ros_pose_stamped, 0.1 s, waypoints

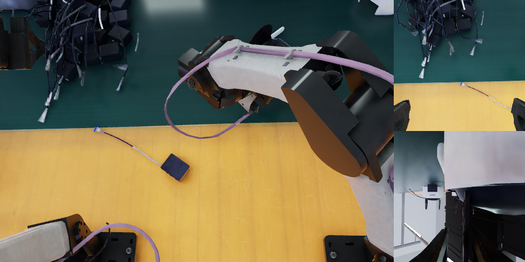R 369 -118 104, 56 -70 -44, 77 63 -2, 20. L 279 323 320, 51 0 -86, -1 -100 0, 90. Camera -12 -15 690, 37 11 -92, 2 -99 -11
right_pose: {position: {x: 0.3686, y: -0.1176, z: 0.1040}, orientation: {x: 0.360, y: 0.769, z: -0.233, w: 0.473}}
right_gripper: {position: 0.0204}
left_pose: {position: {x: 0.2790, y: 0.3234, z: 0.3196}, orientation: {x: 0.965, y: -0.003, z: 0.262, w: 0.001}}
left_gripper: {position: 0.0896}

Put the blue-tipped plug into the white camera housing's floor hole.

right_pose: {position: {x: 0.3737, y: -0.1185, z: 0.1124}, orientation: {x: 0.354, y: 0.755, z: -0.234, w: 0.500}}
right_gripper: {position: 0.0215}
